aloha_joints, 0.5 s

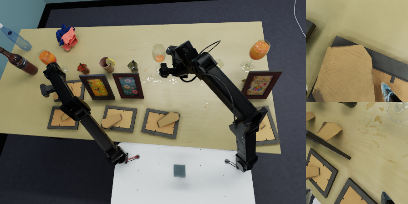R joints 38 118 123 -59 -20 33, 377 61 222, 21 62 -76, 25 -78 -57, 68. L joints 41 156 151 -76 -29 -74, 357 724 24, -22 48 -85, 89 45 3, 82. Camera -14 11 943, 33 14 -93, 5 -99 -13
[0.721, 2.722, 2.644, -1.320, -0.510, -1.289, 0.93, 0.661, 2.062, 2.155, -1.029, -0.357, 0.578, 0.78]

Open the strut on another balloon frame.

[0.720, 2.722, 2.652, -1.323, -0.510, -1.289, 0.88, 0.661, 2.062, 2.155, -1.029, -0.357, 0.578, 0.78]
